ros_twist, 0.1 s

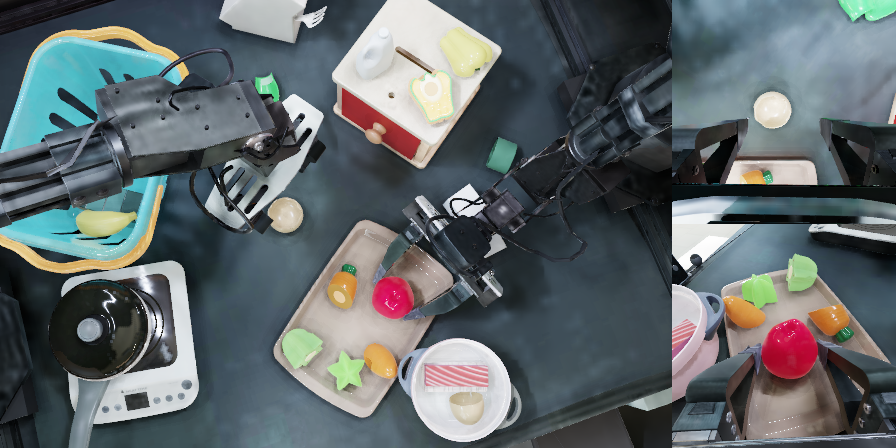R -102 -77 31, -32 86 -40, 94 34 -2, 51. L 59 16 82, -1 0 -100, 58 -82 -1, 62. Camera -104 3 707, 16 -6 -99, -32 -95 0

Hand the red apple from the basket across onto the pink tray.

right_twist: {linear: {x: -0.009, y: 0.054, z: 0.035}, angular: {x: 0.12, y: 0.02, z: -0.02}}
right_gripper: {position: 0.011}
left_twist: {linear: {x: 0.000, y: 0.000, z: 0.000}, angular: {x: 0.00, y: 0.00, z: 0.00}}
left_gripper: {position: 0.062}
